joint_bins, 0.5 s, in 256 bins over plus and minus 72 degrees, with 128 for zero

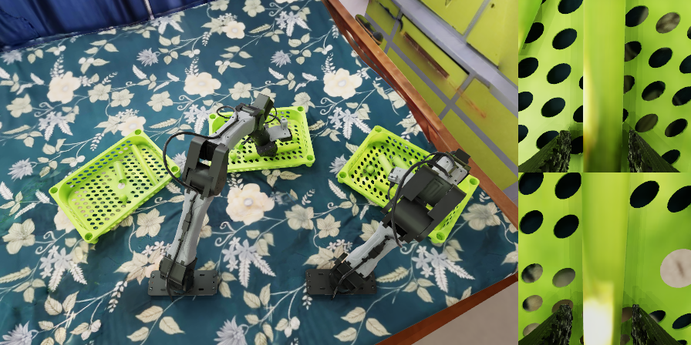R joints -48 108 72 -51 -9 -104, 252 -471 41, 14 6 -99, 83 -56 9, 39. L joints -25 142 119 -54 17 48, 456 -39 20, 6 -35 -93, -97 -24 3, 39. Camera -154 -15 966, 48 2 -88, 0 -100 -2

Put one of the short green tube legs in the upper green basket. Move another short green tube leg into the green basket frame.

128 122 134 118 128 127 0 128 123 135 119 128 128 0
